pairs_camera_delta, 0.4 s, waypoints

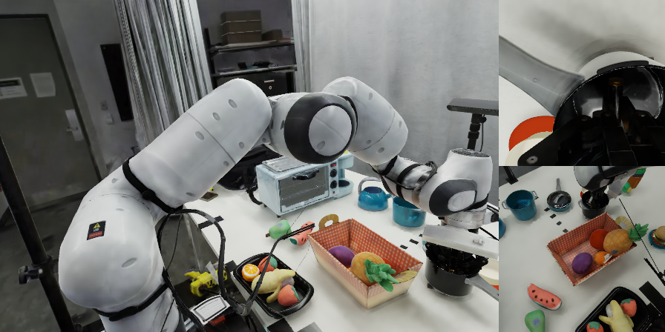R 539 288 718, 13 93 34, -73 -14 67, 13. Camera 614, -13 -93 -33

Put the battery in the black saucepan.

position x=-3 y=+0 z=-1 rotation rx=-0.2 ry=-0.2 rz=+0.2 grip=-13
